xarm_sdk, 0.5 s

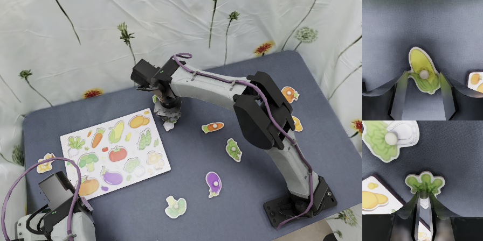R 375 21 25, 25 -11 -96, -48 -88 -2, 13. L 130 360 23, 0 53 -85, 100 -2 -1, 49. Camera -13 106 822, 41 -13 -90, -31 -95 0
right.set_servo_cartesian([375.3, 21.2, 24.9, -178.6, -15.5, -29.1])
right.set_gripper_position(124)
left.set_servo_cartesian([129.7, 360.2, 22.9, -179.6, -31.8, 88.9])
left.set_gripper_position(476)

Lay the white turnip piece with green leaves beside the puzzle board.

right.set_servo_cartesian([377.5, 17.4, 23.0, -179.5, -16.3, -29.4])
right.set_gripper_position(0)
left.set_servo_cartesian([128.5, 359.7, 23.7, -179.9, -31.8, 89.4])
left.set_gripper_position(462)
